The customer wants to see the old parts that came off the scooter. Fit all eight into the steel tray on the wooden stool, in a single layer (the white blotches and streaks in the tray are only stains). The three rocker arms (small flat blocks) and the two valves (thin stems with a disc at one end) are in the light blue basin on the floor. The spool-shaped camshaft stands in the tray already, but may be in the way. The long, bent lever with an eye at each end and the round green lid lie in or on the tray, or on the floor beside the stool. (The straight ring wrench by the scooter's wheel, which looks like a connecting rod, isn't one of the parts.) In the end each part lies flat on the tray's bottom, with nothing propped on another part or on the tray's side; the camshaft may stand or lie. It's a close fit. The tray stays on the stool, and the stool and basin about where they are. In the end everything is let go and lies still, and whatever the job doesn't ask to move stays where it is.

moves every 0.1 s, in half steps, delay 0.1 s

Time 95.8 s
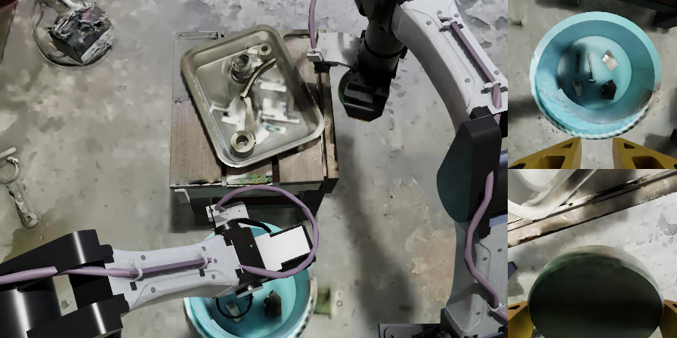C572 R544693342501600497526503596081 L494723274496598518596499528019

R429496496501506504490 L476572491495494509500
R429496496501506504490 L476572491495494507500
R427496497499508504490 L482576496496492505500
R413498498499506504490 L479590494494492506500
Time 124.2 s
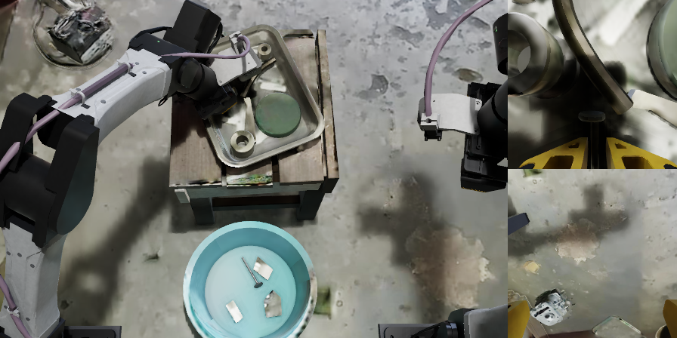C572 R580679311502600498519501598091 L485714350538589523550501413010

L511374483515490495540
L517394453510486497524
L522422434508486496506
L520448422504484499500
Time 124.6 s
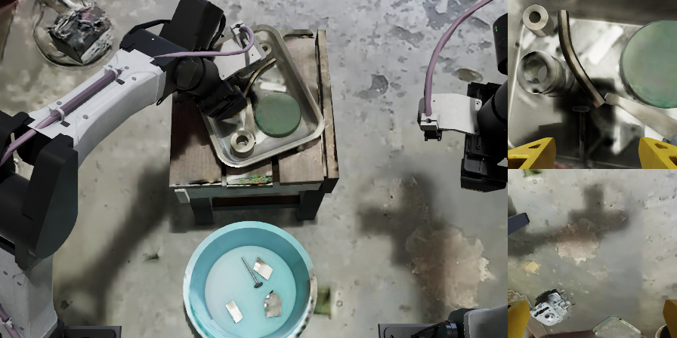C572 R580679311502600498519501598091 L488701346539588528553504415053

L510462450504486499500
L508462454505484498500
L508460448508484496500
L513458430507482498500
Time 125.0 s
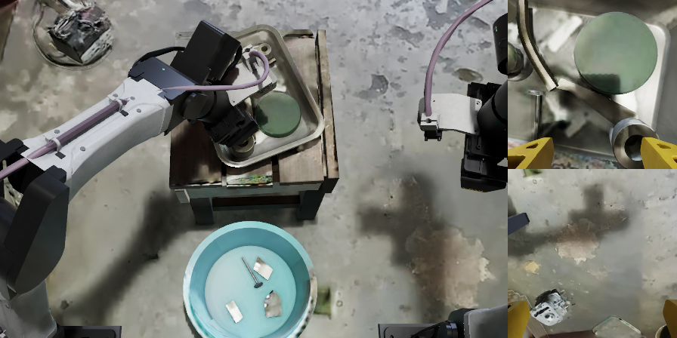C572 R580679311502600498519501598091 L491700334537589528556503418055

L514456450508486496500
L513458454508484496500
L510466448508482496500
L514468433507482498500
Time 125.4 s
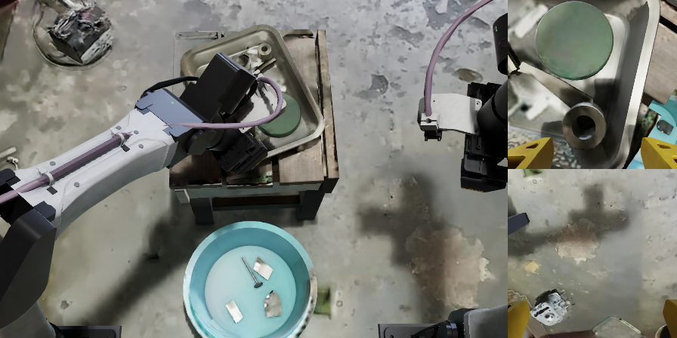C572 R580679311502600498519501598091 L494699322535589530560503420055

L513466454508484496500
L509472457508482495500
L509482452508480496500
L511490434505480498500
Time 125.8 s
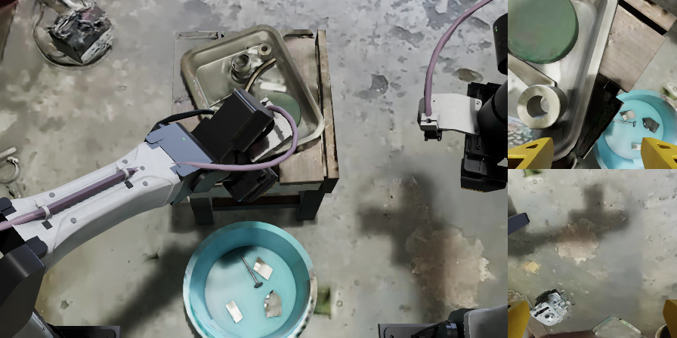C572 R580679311502600498519501598091 L497699311533589531564503423055

L510484455506482496500
L507494462508480495500
L507506464508476495500
L508520448508476496500
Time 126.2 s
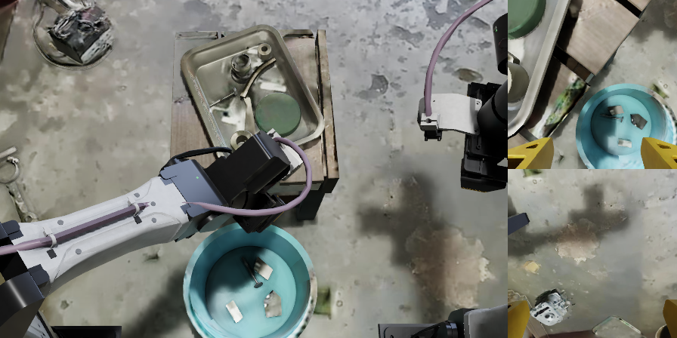C572 R580679311502600498519501598091 L500702300531589533568503427055

L504510465506480496500
L499520478506478496500
L499536485508478496500
L499556474504478499500
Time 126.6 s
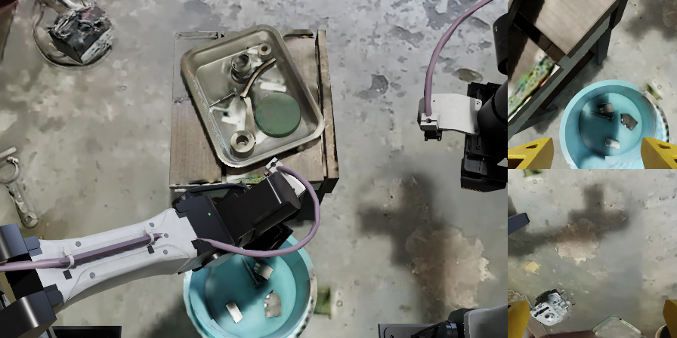C572 R580679311502600498519501598091 L503708292531588536573503432055

L494550481503482503500
L491556490503482503500
L494558500506480500500
L491576497504482501500
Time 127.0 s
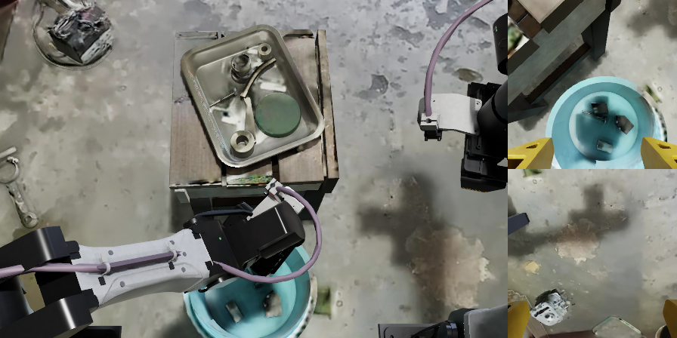C572 R580679311502600498519501598091 L504717288529588538577502437055

L486558497503484503500
L487558502503486503500
L495558507506486500500
L492576504506484502500
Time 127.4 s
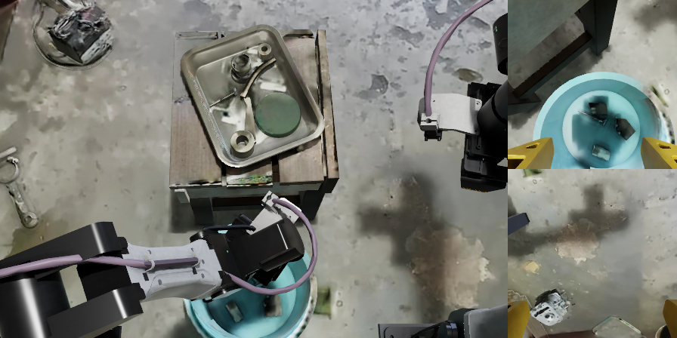C572 R580679311502600498519501598091 L504729286527588540581502442055

L485560501502488505500
L486558503503486503500
L495558509506486500500
L492576505506486502500
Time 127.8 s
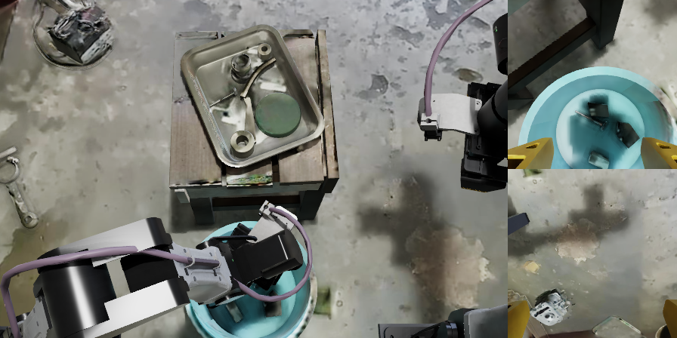C572 R580679311502600498519501598091 L503741285525588541584502446055

L490556505505488504500
L497552508506488502500
L509554512508486496500
L511570510508486496500
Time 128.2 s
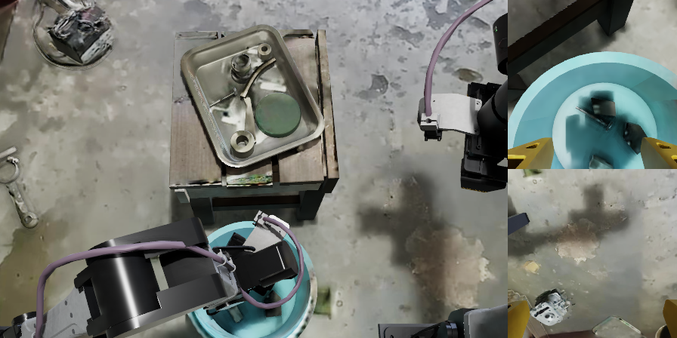C572 R580679311502600498519501598091 L500754284521588542587503450055

L510548512507488498500
L516546514508488496500
L523550519509486493500
L522566516509486493500
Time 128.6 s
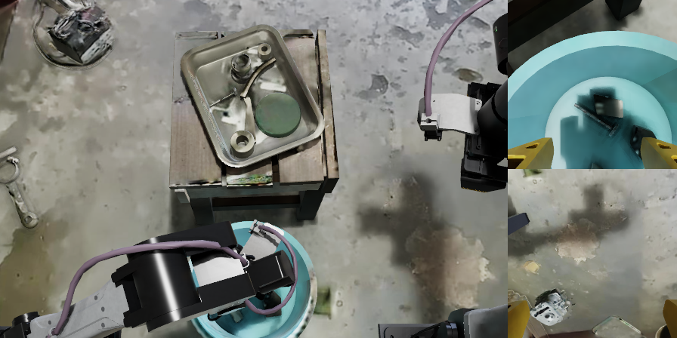C572 R580679311502600498519501598091 L499765283518589543589504454055

L510546512508488496500
L514540514508490496500
L525534518511490493500
L528538517511492493500
